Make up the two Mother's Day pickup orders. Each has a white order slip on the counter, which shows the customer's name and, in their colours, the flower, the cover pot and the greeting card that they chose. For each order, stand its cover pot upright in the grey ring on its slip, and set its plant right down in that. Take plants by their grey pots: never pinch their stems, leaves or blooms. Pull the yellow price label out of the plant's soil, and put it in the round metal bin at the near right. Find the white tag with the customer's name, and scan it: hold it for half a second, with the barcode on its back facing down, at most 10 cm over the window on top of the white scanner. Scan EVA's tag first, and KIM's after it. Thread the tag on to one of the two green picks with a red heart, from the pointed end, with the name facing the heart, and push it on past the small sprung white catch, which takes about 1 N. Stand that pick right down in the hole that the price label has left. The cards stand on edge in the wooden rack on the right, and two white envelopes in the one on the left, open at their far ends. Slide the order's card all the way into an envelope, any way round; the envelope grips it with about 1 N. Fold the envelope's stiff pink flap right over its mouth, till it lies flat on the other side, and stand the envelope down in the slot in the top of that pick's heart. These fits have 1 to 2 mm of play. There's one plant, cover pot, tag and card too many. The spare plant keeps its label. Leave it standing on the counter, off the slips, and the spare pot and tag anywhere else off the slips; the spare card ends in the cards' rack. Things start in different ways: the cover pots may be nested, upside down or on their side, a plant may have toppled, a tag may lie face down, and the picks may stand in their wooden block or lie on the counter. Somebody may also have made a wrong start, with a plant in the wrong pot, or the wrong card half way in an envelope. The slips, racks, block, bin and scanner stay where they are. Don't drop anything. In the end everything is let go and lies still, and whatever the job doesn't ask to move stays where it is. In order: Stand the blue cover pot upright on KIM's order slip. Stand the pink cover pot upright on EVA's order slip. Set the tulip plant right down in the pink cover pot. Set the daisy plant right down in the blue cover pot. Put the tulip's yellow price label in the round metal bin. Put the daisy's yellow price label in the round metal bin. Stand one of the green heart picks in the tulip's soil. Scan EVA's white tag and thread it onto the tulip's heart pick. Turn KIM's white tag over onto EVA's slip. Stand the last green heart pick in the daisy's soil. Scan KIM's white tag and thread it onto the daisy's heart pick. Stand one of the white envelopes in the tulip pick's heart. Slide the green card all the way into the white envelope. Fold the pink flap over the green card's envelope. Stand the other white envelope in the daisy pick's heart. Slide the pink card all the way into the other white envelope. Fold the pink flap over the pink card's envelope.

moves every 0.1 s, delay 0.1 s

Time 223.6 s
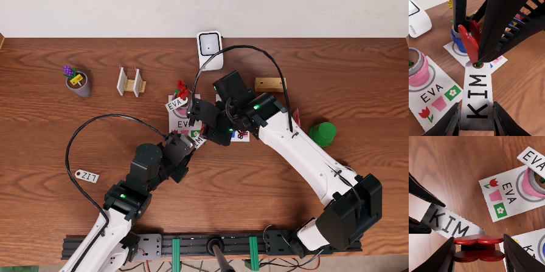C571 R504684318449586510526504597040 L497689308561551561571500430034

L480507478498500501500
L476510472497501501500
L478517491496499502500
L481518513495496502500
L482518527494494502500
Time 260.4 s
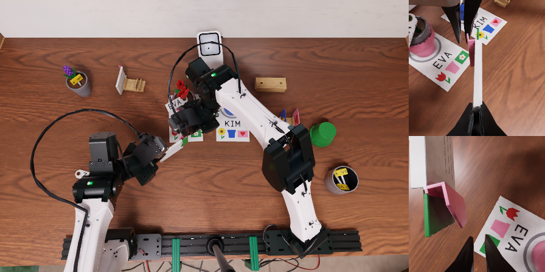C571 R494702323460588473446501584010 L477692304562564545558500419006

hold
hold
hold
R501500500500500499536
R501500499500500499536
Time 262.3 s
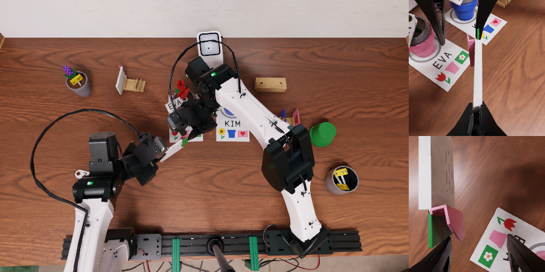C571 R491700321454584470446500584046 L477692304562564545558500419006

R491491492495500507500
R491491492495500508500
R491490492494500508500
R491490492494500508500
R491490492495500508500
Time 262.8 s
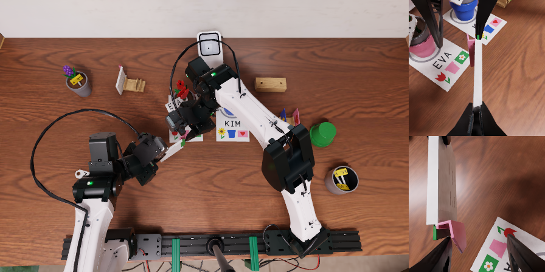C571 R489698320449579466445501584046 L477692304562564545558500419006

R491490492495500508500
R491489492494500508500
R492489492494500508500
R491489492494500508500
R490487491494500509500
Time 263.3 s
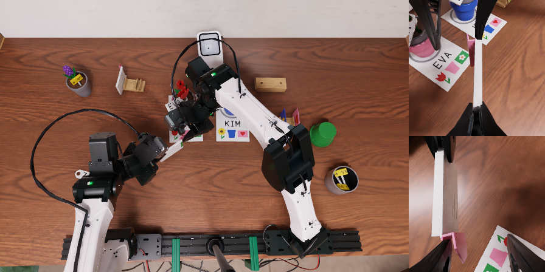C571 R487697319446576464445501584046 L477692304562564545558500419006

R489486491493499510500
R489487490493499510500
R492490493495500507500
R495493495496500505500
R495494495497500504500
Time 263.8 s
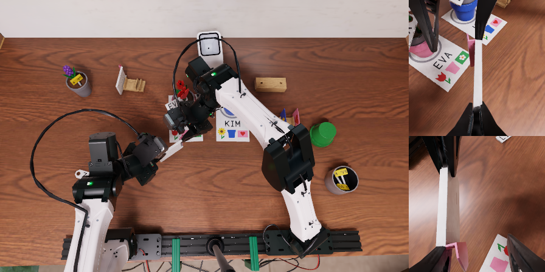C571 R485695317442571461445501584046 L477692304562564545558500419006

R495494495497500504500
R495494495497500504500
R496494495497500504500
R496494495497500504500
R508498504500501501500
R520501514503501499500
R527504519505501496500
R531506524507502496500
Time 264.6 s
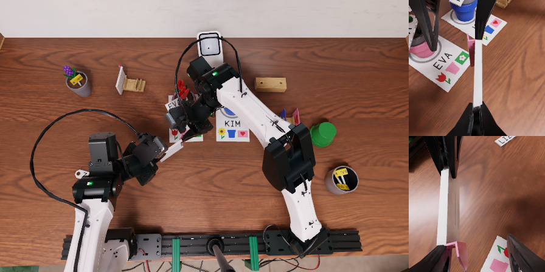C571 R486694318440569460445501584046 L477692304562564545558500419006

R534508526508502494500
R528509520507501494500
R521509513506500493500
R515508509506500493500
R514508508505500493460
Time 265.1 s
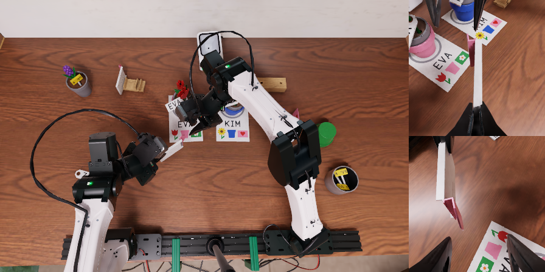C571 R492694323437569463447498585046 L477692304562564545558500419006

R514509508505500492460
R514508508505500492477
R513508508504500493500
R511507508504501494500
R507505506504500495500
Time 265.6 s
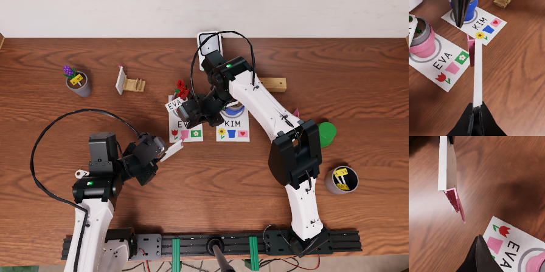C571 R494695324440571464447498585000 L477692304562564545558500419006

R504503503502500497500
R496501498
R490500494500499499500
R488500491
R487499490
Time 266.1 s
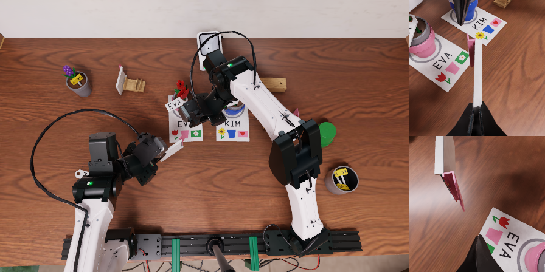C571 R496696325443575466447498585000 L477692304562564545558500419006

R486499488498499499500
R486499488
R487499489
R487499490498500499500
R488499491
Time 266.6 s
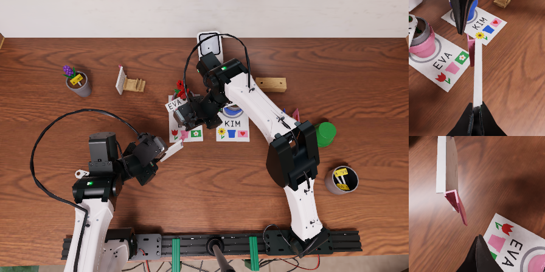C571 R493697322444575465446499584000 L477692304562564545558500419006

R490498493
R492498495
R493498496
R493498496
R493498496
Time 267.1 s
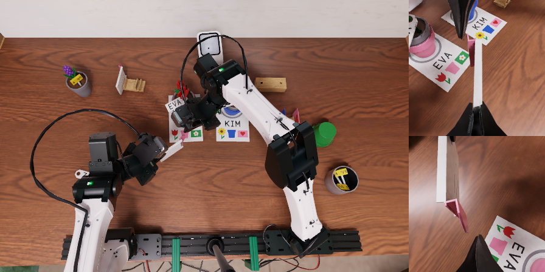C571 R492697321445576464446500584000 L477692304562564545558500419006

R494498496
R496498498
R498498499
R499499500
R499498500
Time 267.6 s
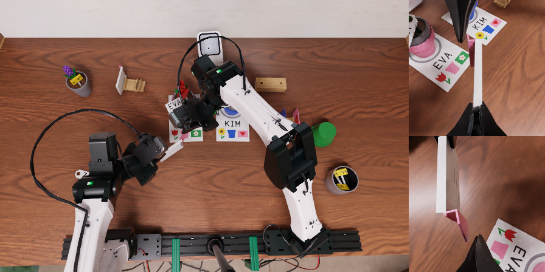C571 R490697320445576464446501584000 L477692304562564545558500419006

R499498499
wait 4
R499499499500499501540
R499499500500499501540
R500499500500499501540
R500500500500500500525
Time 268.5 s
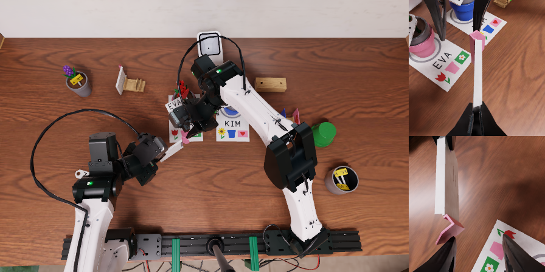C571 R490696320445575464446501584044 L477692304562564545558500419006

R500501499500500500515
hold
hold
hold
hold
R496501496
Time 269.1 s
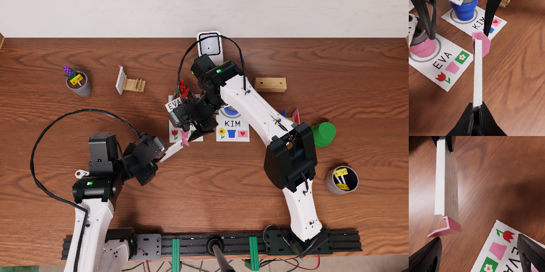C571 R490696320444575464446500584064 L477692304562564545558500419006

R493501493499499499500
R492501490
R494501492
R495501494
R495501495
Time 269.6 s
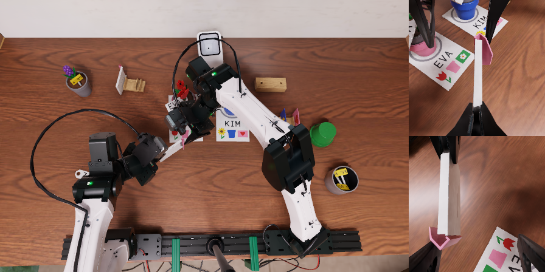C571 R487696318445575463444500583064 L477693304562565545559500419006

R494501495
R494501494
R495501493498501498500
R498501495498501498476
R501501497498501498476
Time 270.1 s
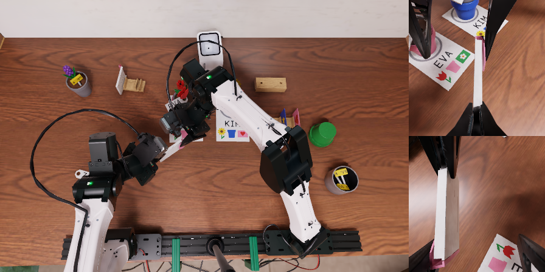C571 R484696316445575463444500583058 L477693304561565545559500419006

R502501500498502499489 L502500499
R501501502 L504500497
R501501502 L504500497
R501501502 L504499497
R501501502 L504499497
R501501502 L504499497
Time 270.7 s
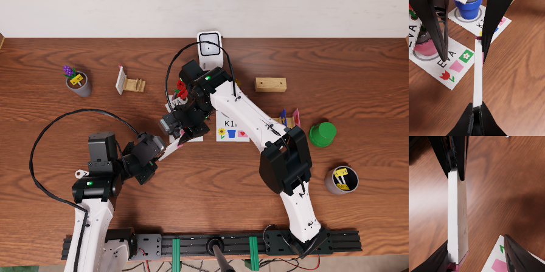C571 R484696315446575462444501583041 L476693305560565546560501420006

L504499498
L504499498
L503499498
L503499498
L503499498
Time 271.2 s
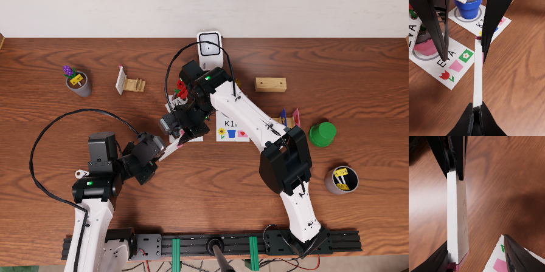C571 R484696315446575462444503583041 L476693305560565546560501420006

L503499499
R503500501500501500540 L503499499
R507501502499502499540 L503499498
R520502509497501498526 L499499502
R532503518498500497508 L491503505501496504495
R534503524 L490503506501495505495
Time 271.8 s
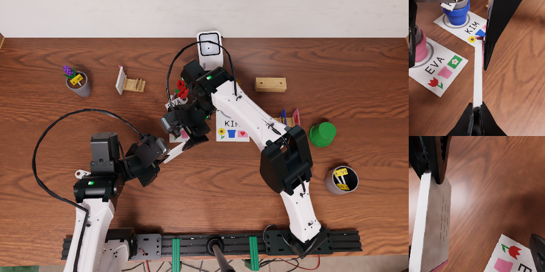C571 R486696316445574461446505584086 L480692303566562542555497417006

R532501524502503500500 L490504506501495505495
R533498517502508500500 L491503505501496504495
R533499509501514499500 L493503504500497504494
R534495504501519499500 L495501503500498502495
R529488500501519499500 L497490514501496501495
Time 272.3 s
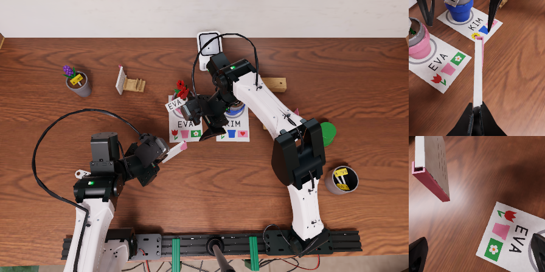C571 R499699325441574469457504590087 L478692303564564543557499418006

R526489497499518498500 L499479524502495500495
R524495497498517498500 L501468534504493500495
R520498497498513497500 L501469530504494499495
R523499497498514497460 L503470530503494498495
R526498498500516497460 L503470532502493498495
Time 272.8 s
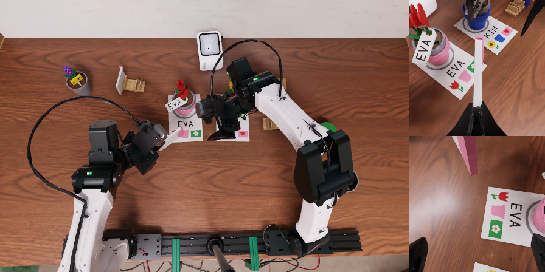C571 R506697325434574483478503597077 L477687312559564549562502422006

R528498498500516497460 L504468534503493498495
R531498498499517497475 L504468537504492498495
R532501499499518496488 L504471540503491498495
R532503498499518496500 L504474538503492498495
R533503499500518496500 L504477540503491498495
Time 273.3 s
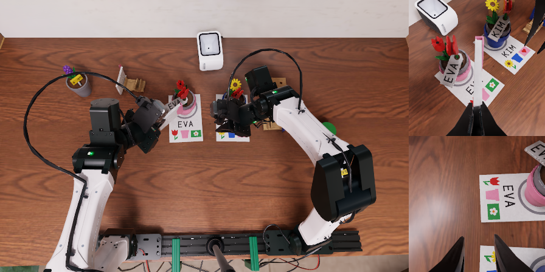C571 R515697325431572497499503600024 L478678326555562556569504428006

R534503498499519496500 L505478542503491497495
R533503499499518496500 L505480541503491497495
R534504499499518495500 L504483542503490497495
R535504499499519495500 L505485544504489497495
R534504499499518495500 L505487542504489498495
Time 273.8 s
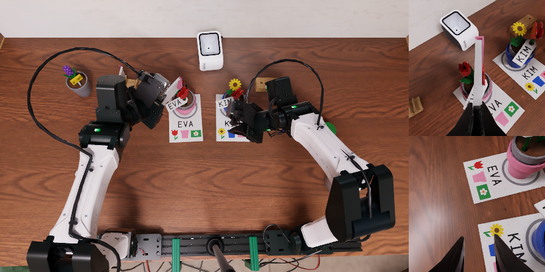C571 R526698325432572512521503598024 L479673342550558564576507435006

R539504499500520496500 L503504526498492499495
R544506499500523496500 L502518513494495499495
R549506498499525496500 L502513506496497499495
R549506499499526496500 L503505504
R549506499499527496500 L504500502
